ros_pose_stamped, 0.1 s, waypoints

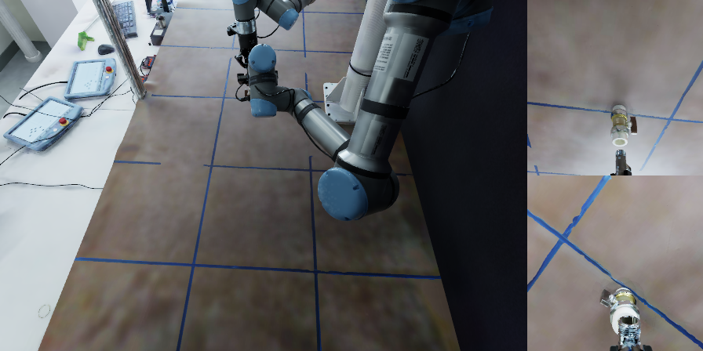R 458 4 167, -11 13 -99, -80 -60 0, 24. L 430 176 246, 10 -62 -78, 99 16 0, 62. Camera 370 1100 999, 2 -56 -83, -100 -4 1
right_pose: {position: {x: 0.4582, y: 0.0042, z: 0.1674}, orientation: {x: -0.892, y: 0.444, z: 0.078, w: 0.036}}
right_gripper: {position: 0.0240}
left_pose: {position: {x: 0.4303, y: 0.1756, z: 0.2463}, orientation: {x: 0.612, y: 0.718, z: -0.215, w: 0.253}}
left_gripper: {position: 0.0623}

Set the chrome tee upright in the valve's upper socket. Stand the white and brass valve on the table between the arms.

right_pose: {position: {x: 0.4587, y: 0.0076, z: 0.1594}, orientation: {x: -0.892, y: 0.444, z: 0.078, w: 0.037}}
right_gripper: {position: 0.0000}
left_pose: {position: {x: 0.4300, y: 0.1765, z: 0.2464}, orientation: {x: 0.614, y: 0.717, z: -0.216, w: 0.250}}
left_gripper: {position: 0.0621}
